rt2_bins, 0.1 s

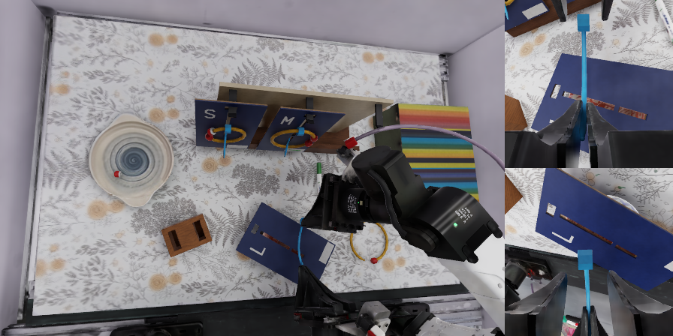R 277 -11 170, 3 36 -93, -14 -92 -36, 33. L 175 5 164, 96 -2 -29, -13 -92 -38, 4. Camera 315 218 702, 12 -19 -97, -1 -98 19

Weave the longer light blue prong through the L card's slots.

0 128 129 126 128 129 128 183 128 128 128 128 128 128 255
